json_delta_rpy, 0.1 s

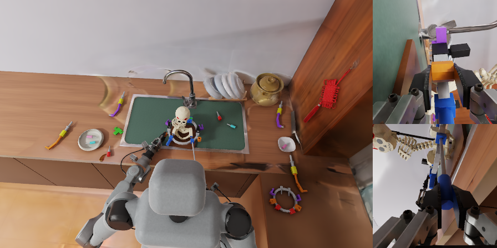R 285 -65 63, 90 43 -5, 3 -18 -98, 16. L 513 137 62, 88 -48 1, 0 0 100, 24. Camera -163 -35 1227, 55 3 -84, 6 -100 0

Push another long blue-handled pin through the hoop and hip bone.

{"right": {"position": {"x": 2.7, "y": 0.3, "z": 0.0}, "grip": 0.00}, "left": {"grip": 0.13}}
